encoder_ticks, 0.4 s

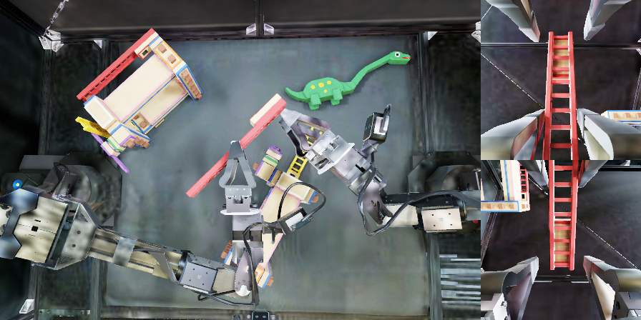R joints 6 -11 36 72 -56 31, 121 -44 317, 71 70 -2, 2 2 100, 53. L joints -18 23 -8 83 108 -17, 68 40 319, 100 0 -1, -1 0 -100, 30. Camera -6 5 862, 10 6 -99, 0 -100 -6
2112,1924,2460,2872,1414,2402,53,1838,2311,1962,2995,3274,1860,30

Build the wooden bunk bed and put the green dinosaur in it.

2088,1941,2442,2855,1436,2416,54,1838,2311,1962,2995,3274,1860,0
